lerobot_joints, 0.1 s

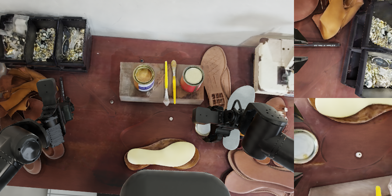R joints -32 -53 73 -111 -8 43 41, 335 -162 26, 1 34 -94, 100 -4 0, 83. L joints 20 56 -12 -117 84 29 50, 376 343 76, 56 13 -82, 23 -97 0, 21. Camera 153 36 1114, 24 2 -97, 7 -100 0
{"right_j1.pos": -31.9, "right_j2.pos": -53.4, "right_j3.pos": 72.8, "right_j4.pos": -110.9, "right_j5.pos": -8.3, "right_j6.pos": 42.7, "right_j7.pos": 40.7, "right_grip.pos": 78, "left_j1.pos": 20.1, "left_j2.pos": 55.9, "left_j3.pos": -12.2, "left_j4.pos": -116.9, "left_j5.pos": 84.2, "left_j6.pos": 28.5, "left_j7.pos": 49.5, "left_grip.pos": 19}

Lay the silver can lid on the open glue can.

{"right_j1.pos": -31.3, "right_j2.pos": -51.5, "right_j3.pos": 73.5, "right_j4.pos": -107.8, "right_j5.pos": -7.6, "right_j6.pos": 41.3, "right_j7.pos": 40.0, "right_grip.pos": 79, "left_j1.pos": 19.9, "left_j2.pos": 56.5, "left_j3.pos": -11.8, "left_j4.pos": -114.4, "left_j5.pos": 83.9, "left_j6.pos": 28.5, "left_j7.pos": 47.0, "left_grip.pos": 21}
